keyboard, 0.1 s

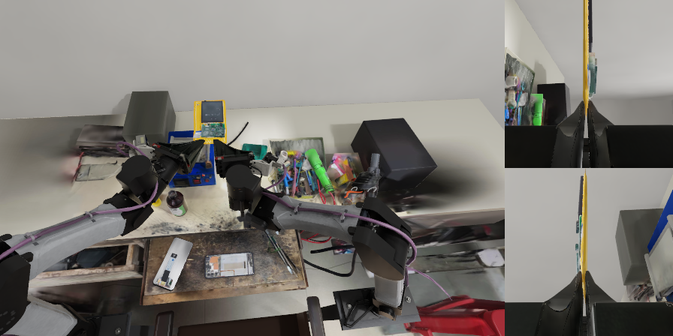R -73 560 426, -16 2 99, -1 100 -2, 3. L -127 559 424, 39 2 92, 1 -100 2, 3. Camera 814, 3 85 53, 100 -3 0

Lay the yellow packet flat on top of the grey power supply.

R> z13 L> f1 x3
